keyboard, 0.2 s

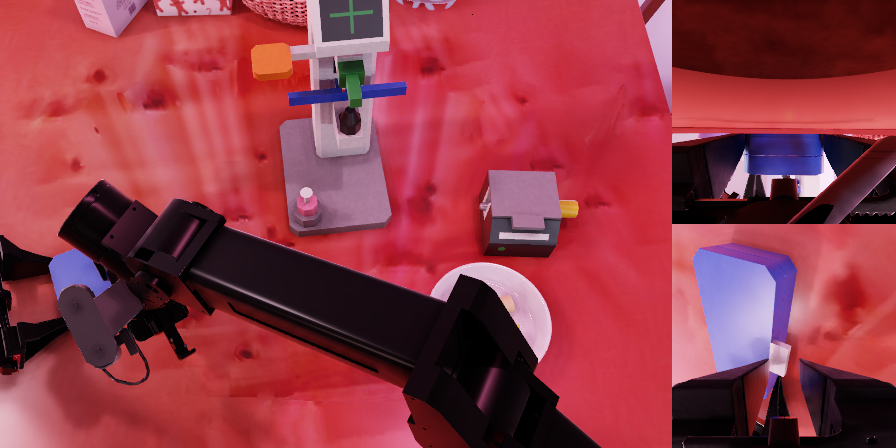R -227 668 278, -44 88 20, 48 42 -77, 27. L -316 702 296, 83 43 36, -40 1 92, 72. Camera 711, 0 88 48, 100 0 0

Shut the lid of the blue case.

R> a1 r1 x1 L> x9
